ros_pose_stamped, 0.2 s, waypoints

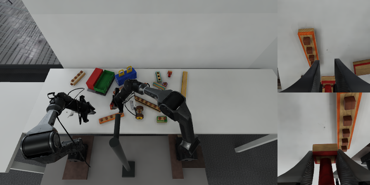R 248 113 89, -11 52 -85, -97 -23 -2, 30. L 206 231 101, 18 -44 -88, 94 34 2, 18. Camera -175 -37 889, 54 0 -84, 0 -100 0
right_pose: {position: {x: 0.2477, y: 0.1129, z: 0.0892}, orientation: {x: -0.756, y: 0.593, z: 0.211, w: 0.180}}
right_gripper: {position: 0.0301}
left_pose: {position: {x: 0.2056, y: 0.2313, z: 0.1014}, orientation: {x: 0.560, y: 0.791, z: -0.135, w: 0.207}}
left_gripper: {position: 0.0185}

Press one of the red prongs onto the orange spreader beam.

right_pose: {position: {x: 0.2207, y: 0.1359, z: 0.0792}, orientation: {x: -0.770, y: 0.576, z: 0.219, w: 0.166}}
right_gripper: {position: 0.0000}
left_pose: {position: {x: 0.2057, y: 0.2315, z: 0.1015}, orientation: {x: 0.560, y: 0.791, z: -0.134, w: 0.207}}
left_gripper: {position: 0.0180}
